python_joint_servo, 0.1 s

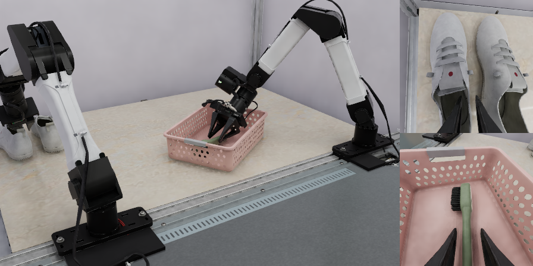R joints 39 116 62 -6 -47 -59, 249 -38 34, -20 78 -60, 94 32 9, 38. L joints 11 125 96 -33 13 6, 527 462 68, 50 -13 -86, -2 -99 15, 22. Camera -721 591 555, 79 -46 -40, -51 -86 0
right.servo_j([0.689, 2.022, 1.080, -0.107, -0.817, -1.036])
right.gripper.move(0.038)
left.servo_j([0.189, 2.180, 1.682, -0.569, 0.231, 0.107])
left.gripper.move(0.022)

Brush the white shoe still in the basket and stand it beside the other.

right.servo_j([0.688, 1.932, 1.134, -0.261, -0.812, -1.038])
right.gripper.move(0.040)
left.servo_j([0.193, 2.121, 1.673, -0.639, 0.232, 0.110])
